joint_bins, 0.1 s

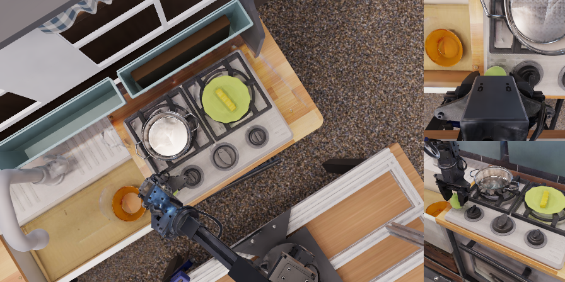R joints 26 9 32 0 48 23, 248 121 31, 0 -1 -100, 4 -100 1, 40. Camera 255 13 874, 4 -2 -100, -51 -86 0

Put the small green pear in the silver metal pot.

128 129 129 127 126 128 191
